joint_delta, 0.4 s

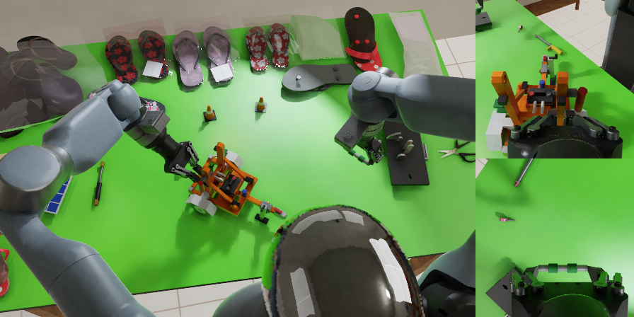R joints -123 -42 72 103 9 -9 -62, 441 -293 122, 4 -14 -99, 79 61 -5, 75. L joints -34 -58 98 -65 -57 -29 73, 442 93 110, -44 -55 -71, -78 62 0, 12. Camera -38 104 1206, 43 -8 -90, -18 -98 0

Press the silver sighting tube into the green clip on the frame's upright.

R473441539449548521492459 L500500500500500500500488
